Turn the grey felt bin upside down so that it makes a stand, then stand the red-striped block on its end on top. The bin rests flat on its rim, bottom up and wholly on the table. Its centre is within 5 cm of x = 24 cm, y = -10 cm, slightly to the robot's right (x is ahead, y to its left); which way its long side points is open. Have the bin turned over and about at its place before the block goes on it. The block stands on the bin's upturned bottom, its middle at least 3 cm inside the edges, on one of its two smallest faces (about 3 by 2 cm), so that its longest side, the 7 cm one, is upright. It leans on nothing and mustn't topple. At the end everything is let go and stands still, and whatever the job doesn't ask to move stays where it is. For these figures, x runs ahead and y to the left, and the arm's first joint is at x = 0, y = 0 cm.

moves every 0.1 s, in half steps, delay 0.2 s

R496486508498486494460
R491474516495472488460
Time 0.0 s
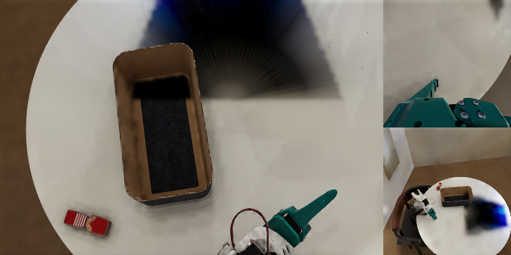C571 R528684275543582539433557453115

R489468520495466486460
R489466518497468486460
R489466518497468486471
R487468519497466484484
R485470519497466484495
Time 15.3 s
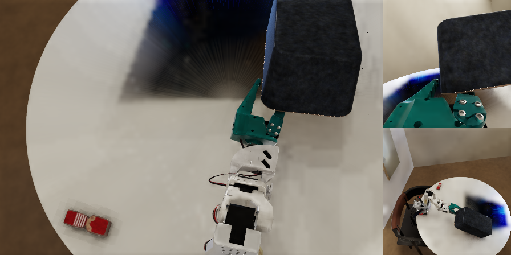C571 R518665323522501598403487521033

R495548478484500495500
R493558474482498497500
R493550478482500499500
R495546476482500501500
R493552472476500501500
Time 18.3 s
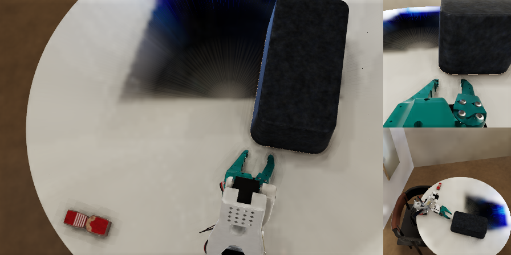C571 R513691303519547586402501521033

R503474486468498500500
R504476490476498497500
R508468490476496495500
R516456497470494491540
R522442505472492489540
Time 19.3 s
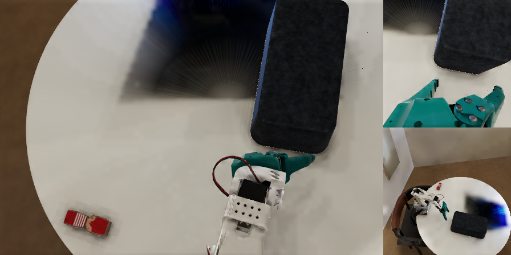C571 R516676298516584551402519499075

R504496500488440459500
R504498498488438459500
R504498498488438459500
R504498498488444463500
R504496498490448465500
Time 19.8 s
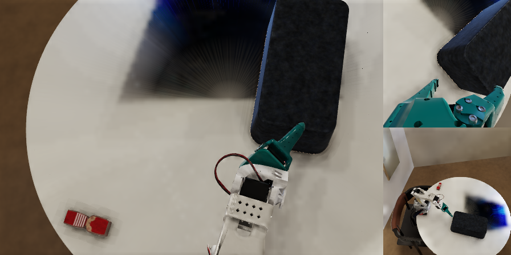C571 R517675299517584551433547443075

R524506511487474481500
R541516522484500495500
R531508517492504500500
R525508513494502498500
R525516513494502498500
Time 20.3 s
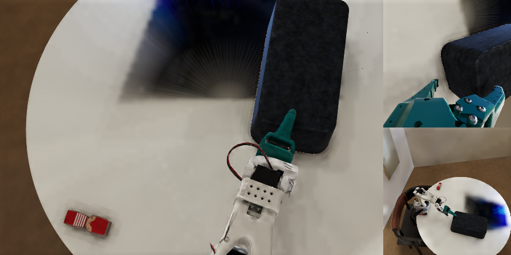C571 R520678300517589543462546420075

R524514511496502498500
R518508507498502500500
R512508505
R508512502
R504516498
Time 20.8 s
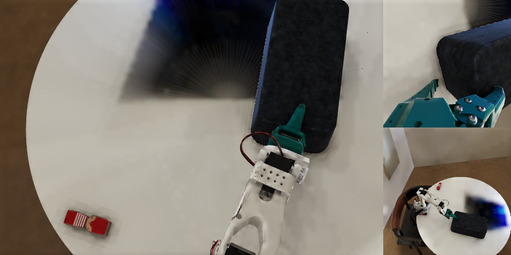C571 R525681303518590539463543418076

R504516496
R502520492
R500524492494502504500
R500520490494502504500
R501518488492502504500
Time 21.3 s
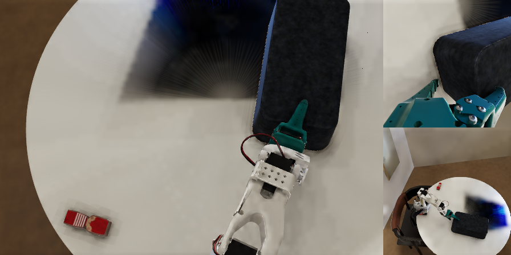C571 R526683305521587544464549421077

R499516488492502504500
R499516488492502504500
R499516488492502504500
R499516488490502506500
R499514488492502504500
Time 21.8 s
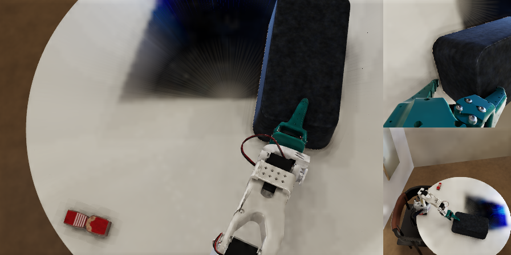C571 R526683306521587545464550421077

R498512490494502504500
R500510492494502504500
R500508492494502504500
R500506494
R500506494
R500504496
R500504496
R500504496
R493504476
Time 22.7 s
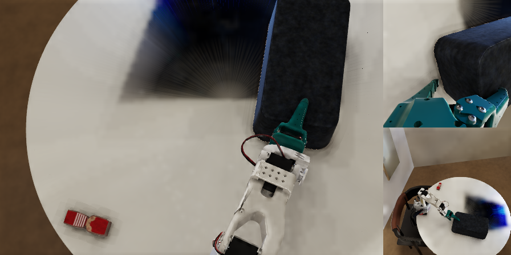C571 R526683305521587544464548420079

R488504455498504500500
R481502445500504500500
R477504445498504502507
R484504467
R483504471
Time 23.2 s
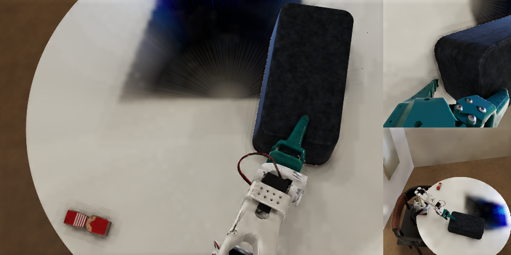C571 R525683297522588543461548422080

R482502465
R484502467500500500500
R487502481
R489504485
R487504483
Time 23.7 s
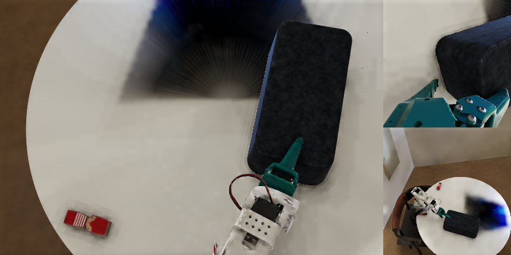C571 R522684290523588542459548422080

R487504483500500500500
R489504483
R489502483
R489502485
R491504488
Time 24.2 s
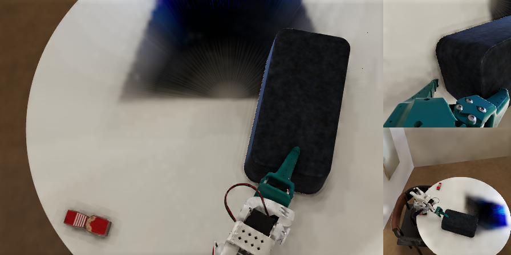C571 R520684286523588541458548423080

R492504492
R496504498
R496504500
R496504500
R496504500
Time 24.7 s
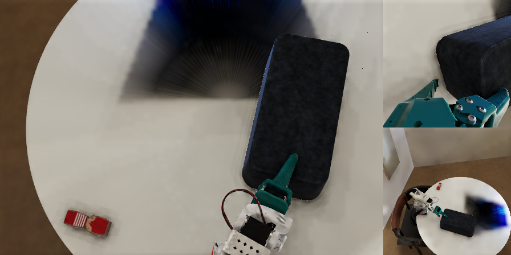C571 R519683284524588541457547423080

R496504500
R496504500
R496504500
R490458504502496502500
R486412509502492502500
R468396535514482503500
R453388564530474501500
R443422563532478505490
R439452559536484510475
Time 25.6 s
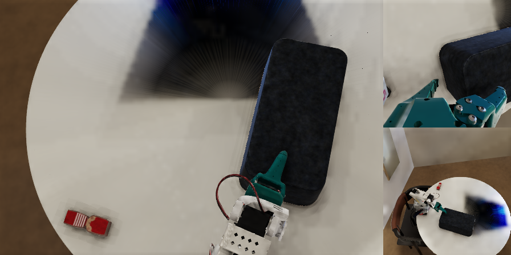C571 R513674283512594531458533415077

R437462555533486512478
R462464540532490507489
R456468534529492511500
R434472539529490517500
R426476539529488521500
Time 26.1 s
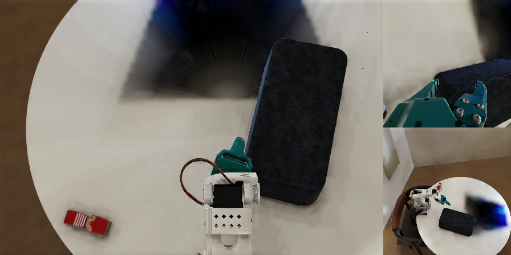C571 R500670291500593537463535414053

R451470530527492515500
R447472520523492517500
R427476519523490523500
R417476518523488527500
R443474515519490519500
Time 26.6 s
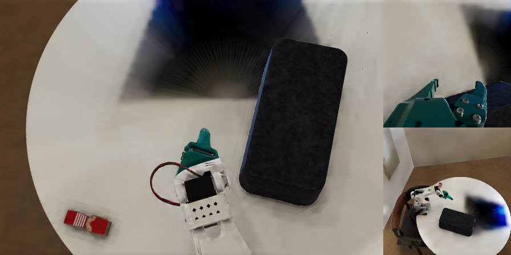C571 R486671295486590542463534414053

R446478505515490519500
R426480499515490527500
R418482494513488529500
R442476501515490521500
R444478493511490521500
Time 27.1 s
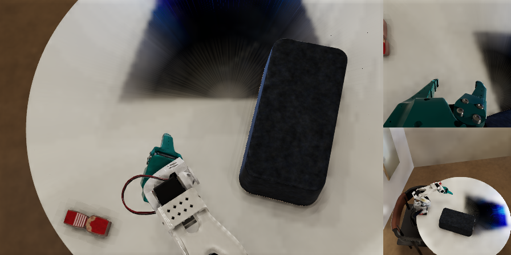C571 R472674294473588539464529411053

R429482485509488526500
R421486478507486528500
R442478489509492522500
R445478483507490522500
R431482471505488526500
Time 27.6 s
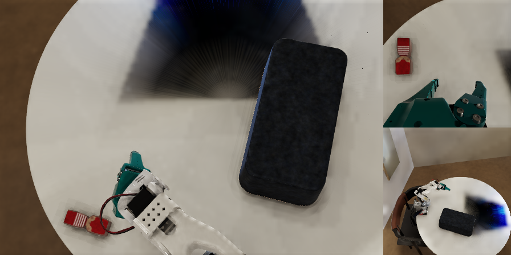C571 R460678288465588532468521408053

R427484467503488526500
R445478479505492524500
R451472484505492524500
R449472480505492524500
R451472480505492524500
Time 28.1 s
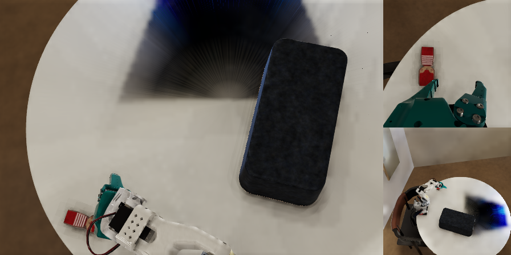C571 R451683280460588523473513405053

R453470486505494526500
R454468490507494524500
R458466490507494524500
R458464492507494526500
R458464492507494524500
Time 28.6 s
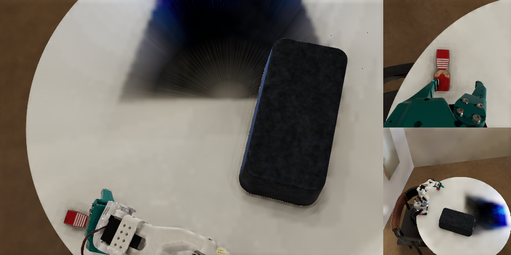C571 R448686275458589518476508403053

R458466492505496524500
R456464492505496524500
R460462496507494524500
R464460500509496524500
R466460502509496524500
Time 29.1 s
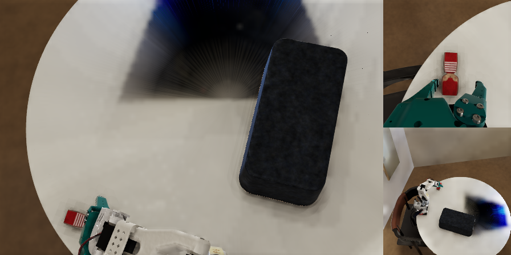C571 R446687272457589516477506403053

R466460502509496524500
R466460502509496524500
R468460502507496524500
R478472501505498516500
R486484501504498510500
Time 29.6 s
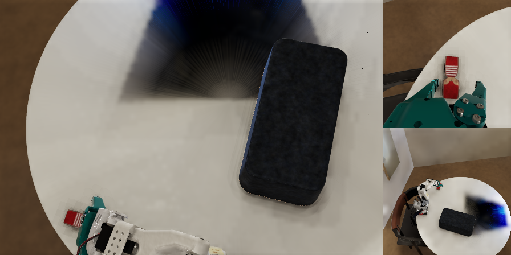C571 R444685272453587517477507403053

R492490500502500506500
R496492500
R498496500
hold
hold
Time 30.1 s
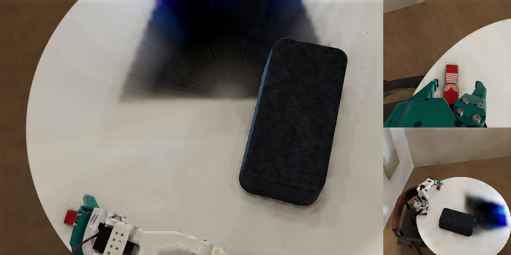C571 R442683272449584518478507403053

R500516502500498498500
R500528504
R506534502500498494500
R506526500
R508526500
R508524500
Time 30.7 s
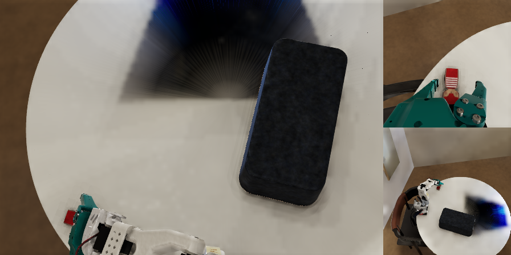C571 R440685273446582519478508403053

R508524498
R508522500
R508524500
R508522498
R508516498498500496460
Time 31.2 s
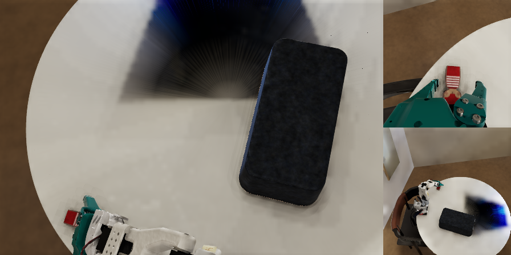C571 R440689273446582519478508403053

R508510500500500496460
R508508500498500494460
R508508500498500494478
R506508500500500496478
R508508500500500496478
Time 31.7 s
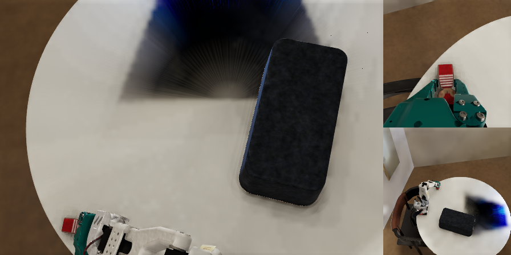C571 R440690273446582519478508403023

R506506500
R506506498
R504506498
R504504500
R504504498
R502504498
R502504500
R502504500
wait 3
R508460510506498502490
R515418523514494505490
R514410547526492505490
R513426565534488504490
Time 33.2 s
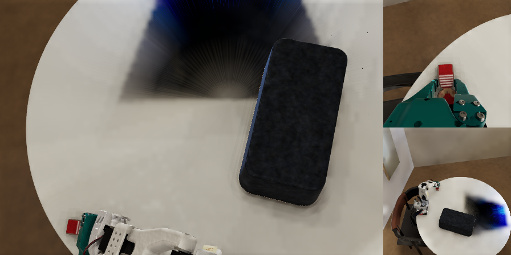C571 R443688273450584519482511402023

R517430569536488502490
R521430567538490500490
R527430565538490498490
R531430562536490494490
R535430560536492494490
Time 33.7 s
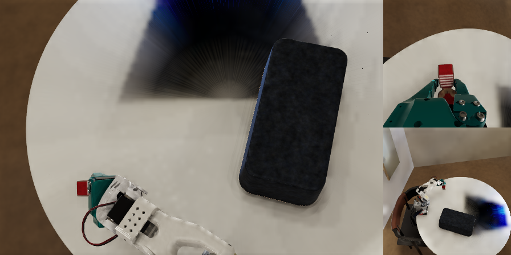C571 R450675288454582534497537407023

R537430558536492492490
R542436554535492488490
R544440548535492488490
R527454531524496495490
R531456529524496493490
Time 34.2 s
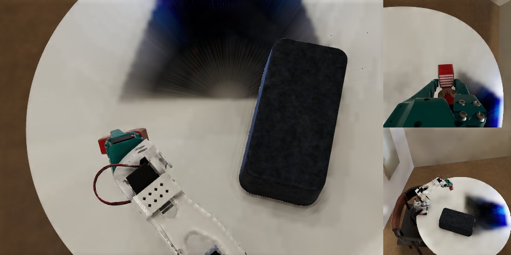C571 R461664302462579549516557419023

R546454538531492483490
R554454539531494479490
R556456535529494477490
R559460531529494475490
R559466527527496475490
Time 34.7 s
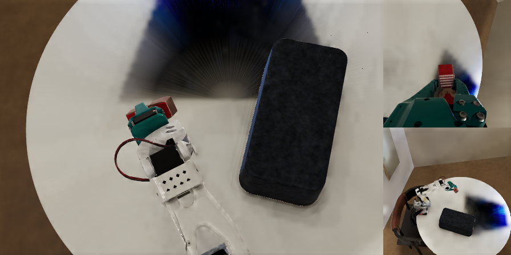C571 R472659310473576559534565432023

R559468525527496473490
R561470521527496471490
R563472517525496471490
R563478513521496469490
R564478509520498467490
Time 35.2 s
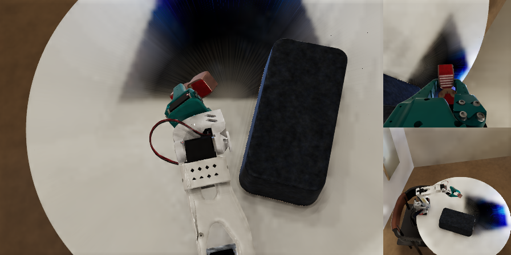C571 R490656317490571570559560446023

R562478507518498467490
R562478503516498467490
R564478501514498465490
R562476497514498465490
R560478495512498465490
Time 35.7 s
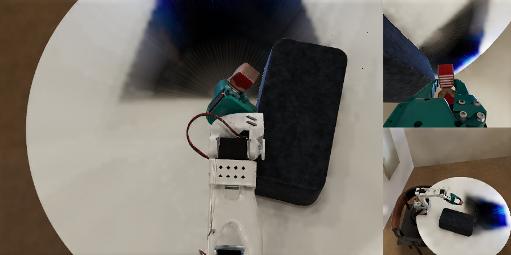C571 R507657318508567574578541454023

R560478491508498462490
R563478489506500462490
R559480487506500462490
R551482484504500466490
R533478490507502478490
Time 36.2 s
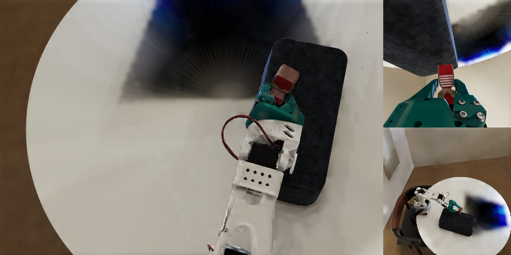C571 R521657316525563573589516456023

R518490495511502486490
R512502497509500488490
R512502497506502490490
R510496500510502492490
R506494500510502494490
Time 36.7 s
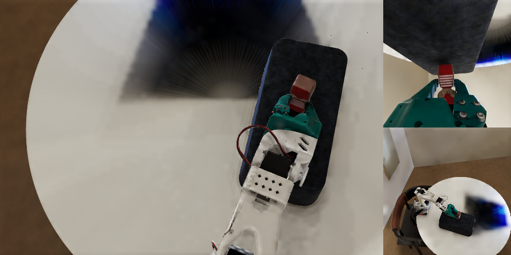C571 R527661314533561572590503457023

R504494500508502496490
R504492502508502496490
R504492502508500496490
R504498502508502496490
R504496500506502496490
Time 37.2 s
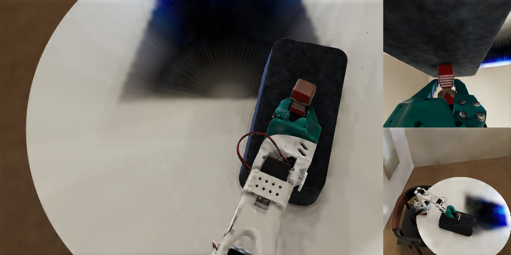C571 R528663314534559573590502457023

R504494498
R502490500
R502492500
R504490500
R502492500
R502492500
R502492500
R502496500
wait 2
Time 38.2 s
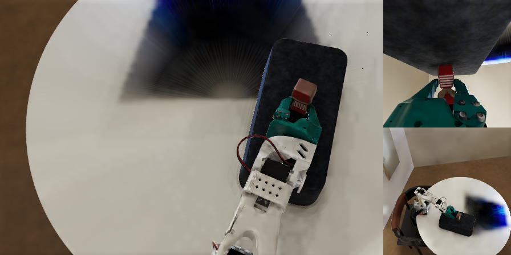C571 R528663314535556575590502457023

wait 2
R500498500500500500534
R500498500500500500534
R498498502500500500529
R500498502502500500510
hold
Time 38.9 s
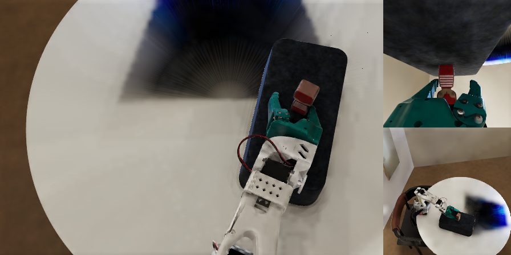C571 R528663314535557575590502456050

hold
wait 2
R506498494500504500500
R515496489500506500500
R501474472492506504500
R484454457486502507500
